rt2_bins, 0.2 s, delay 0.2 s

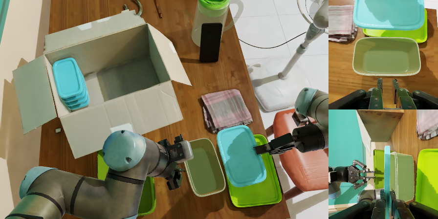R 309 -335 115, -9 99 -14, -2 -14 -99, 9. L 286 -87 131, 6 -40 -91, -99 -12 -1, 18. Camera 119 -26 901, 41 -5 -91, -12 -99 0

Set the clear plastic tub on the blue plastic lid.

0 123 157 127 125 124 130 255 128 128 128 128 128 128 204
